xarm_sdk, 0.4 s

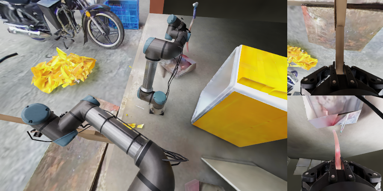R -219 -978 615, -70 -47 -54, 57 -82 -2, 21. L 637 164 622, 57 -2 -82, -5 100 -6, 27. Camera 63 264 1239, 8 -53 -85, -99 -16 0
right.set_servo_cartesian([-219.1, -977.9, 615.4, -177.9, 57.3, 36.3])
right.set_gripper_position(207)
left.set_servo_cartesian([637.0, 164.3, 622.3, -176.1, 34.5, -175.1])
left.set_gripper_position(259)

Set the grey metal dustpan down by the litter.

right.set_servo_cartesian([-207.0, -975.8, 618.1, -178.0, 57.4, 36.7])
right.set_gripper_position(0)
left.set_servo_cartesian([637.0, 164.3, 622.3, -176.1, 34.6, -175.0])
left.set_gripper_position(0)
